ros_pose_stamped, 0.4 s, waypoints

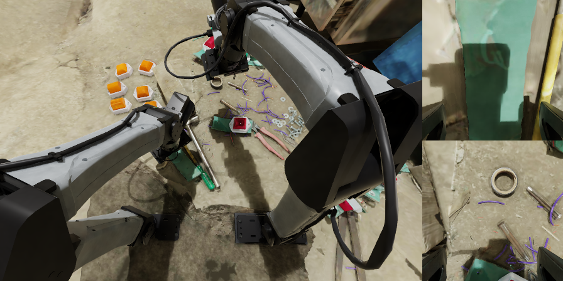R 443 -30 176, 42 14 -89, 30 -95 0, 72. L 245 135 33, 15 20 -97, 66 -75 -5, 73. Camera 62 -2 563, 37 0 -93, 1 -100 1
right_pose: {position: {x: 0.4432, y: -0.0298, z: 0.1759}, orientation: {x: -0.962, y: -0.149, z: -0.226, w: 0.037}}
right_gripper: {position: 0.0718}
left_pose: {position: {x: 0.2450, y: 0.1351, z: 0.0330}, orientation: {x: -0.928, y: -0.349, z: -0.106, w: 0.069}}
left_gripper: {position: 0.0731}

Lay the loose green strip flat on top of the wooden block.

right_pose: {position: {x: 0.4421, y: -0.0296, z: 0.1818}, orientation: {x: -0.961, y: -0.145, z: -0.232, w: 0.037}}
right_gripper: {position: 0.0713}
left_pose: {position: {x: 0.2527, y: 0.1380, z: 0.0086}, orientation: {x: -0.932, y: -0.339, z: -0.115, w: 0.067}}
left_gripper: {position: 0.0742}
